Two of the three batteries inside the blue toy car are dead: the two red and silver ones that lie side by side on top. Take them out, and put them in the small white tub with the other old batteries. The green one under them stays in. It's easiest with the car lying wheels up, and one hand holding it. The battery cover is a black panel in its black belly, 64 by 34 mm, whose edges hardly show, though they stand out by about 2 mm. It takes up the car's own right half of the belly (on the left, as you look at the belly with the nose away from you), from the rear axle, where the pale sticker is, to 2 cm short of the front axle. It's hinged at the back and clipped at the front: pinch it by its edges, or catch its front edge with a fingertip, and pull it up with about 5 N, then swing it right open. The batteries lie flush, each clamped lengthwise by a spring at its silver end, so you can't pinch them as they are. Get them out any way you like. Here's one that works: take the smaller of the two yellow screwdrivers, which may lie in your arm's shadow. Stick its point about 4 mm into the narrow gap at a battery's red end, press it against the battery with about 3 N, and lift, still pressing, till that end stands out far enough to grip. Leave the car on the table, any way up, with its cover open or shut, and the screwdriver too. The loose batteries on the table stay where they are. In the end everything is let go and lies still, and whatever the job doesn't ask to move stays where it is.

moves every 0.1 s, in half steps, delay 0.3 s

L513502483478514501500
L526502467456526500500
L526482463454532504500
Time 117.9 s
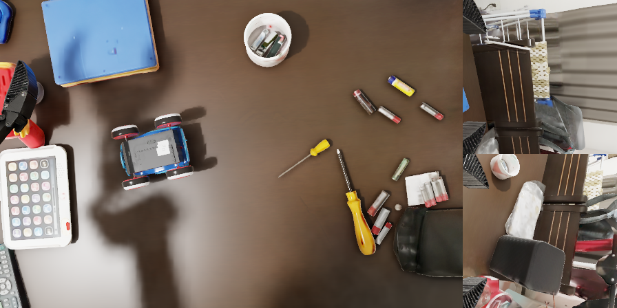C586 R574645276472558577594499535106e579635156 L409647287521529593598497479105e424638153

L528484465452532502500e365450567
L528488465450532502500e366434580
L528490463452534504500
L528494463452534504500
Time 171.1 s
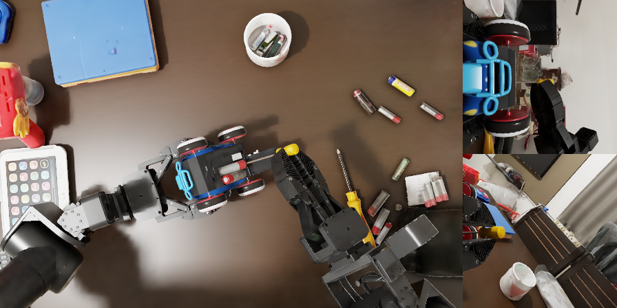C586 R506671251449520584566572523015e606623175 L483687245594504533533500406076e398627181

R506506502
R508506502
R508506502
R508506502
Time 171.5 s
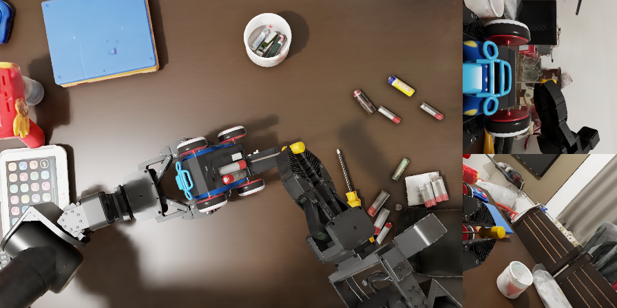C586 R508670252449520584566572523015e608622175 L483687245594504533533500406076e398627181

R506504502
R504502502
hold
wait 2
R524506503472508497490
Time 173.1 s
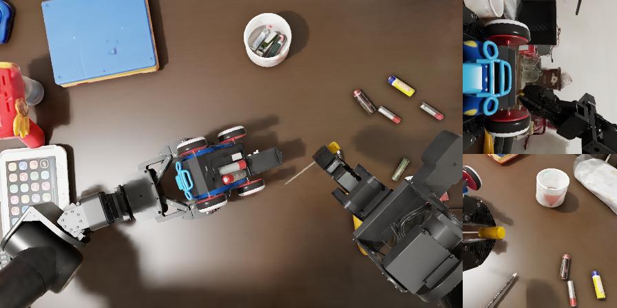C586 R523686250470590532567543440015e614612191 L483687245594503533533500406076e398627181

R495576518440516495490
R491578514460510496490
R489578513482506497490
R494564498492502500490
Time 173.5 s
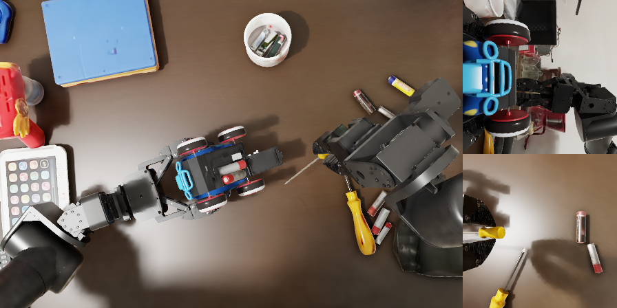C586 R524700251475596489560507420015e605619201 L483687245594503533533500406076e398627181

R494546496
R498522498500500500514
R496508496500498500511
R496502498500498500508
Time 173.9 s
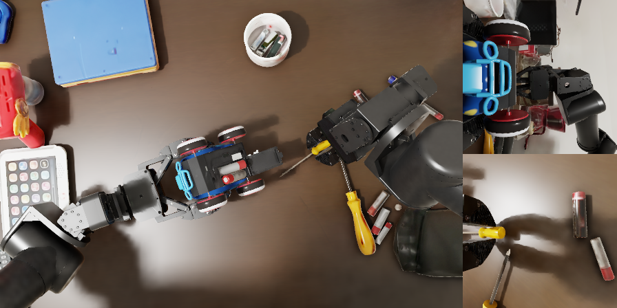C586 R523712253476595483558500418015e597624206 L483687245594503533533500406076e398627181

R496502498
R496500498
R496500498
R496500498
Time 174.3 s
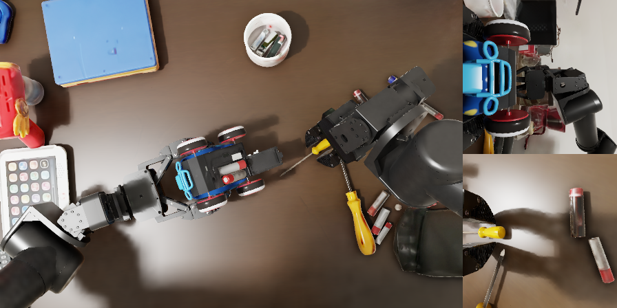C586 R523713253476595483558500418024e596624206 L483687245594503533533500406076e398627181

hold
hold
hold
hold
R496464500498502504500
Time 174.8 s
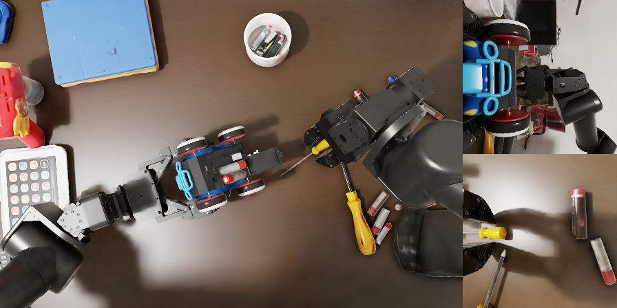C586 R523713252476595483558500419024e596624206 L483687245594503533533500406076e398627181

R492426502496504510500
R479412513487516529500
R467418516478524545500
R453428512478526547500
R442430501478526545500
R421430482478524543500
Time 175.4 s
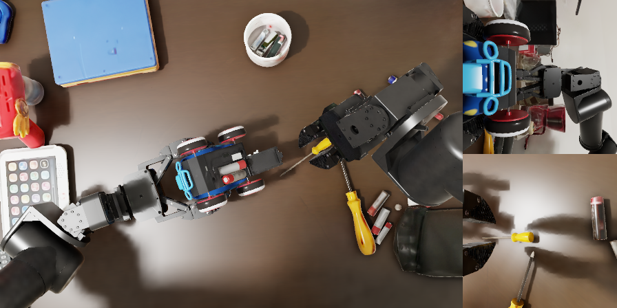C586 R516697252456586475551501414024e599623204 L483687245594503533533500406076e398627181

R407432473478522541500e453554440
R415462472485514529500e435560441
R429494477491510518500
R466506490496506506500
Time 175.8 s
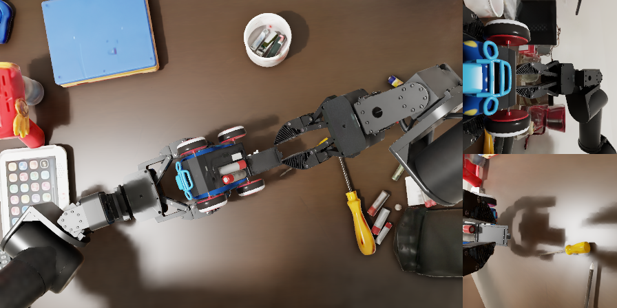C586 R499682249427563473535500406024e596627198 L483687245594503533533500406076e398627181

R490502498e487510489
Re492506492
hold
hold
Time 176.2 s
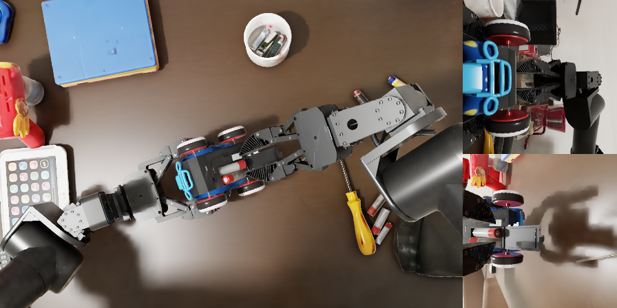C586 R492682247423558473532499405024e589633193 L483687245594503533533500406076e398627181

hold
R494508500
R488514497
R484516495
R484512493e469518482
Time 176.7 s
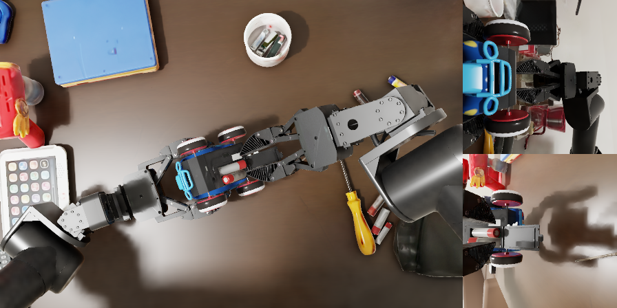C586 R492682247423558474532499405024e588634192 L483687245594503533533500406076e398627181

R490506498500500500476e473516483
R494500498500500502476
R502502500500500500484
R502502500500500500487
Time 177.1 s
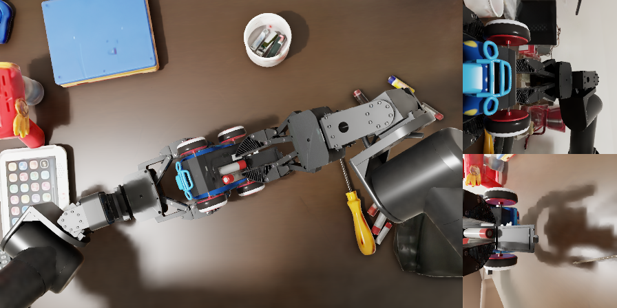C586 R489684246423558474532499405017e585635191 L483687245594504533533500406076e398627181

R502502500500500500487
R502502500500500500487
hold
hold
hold
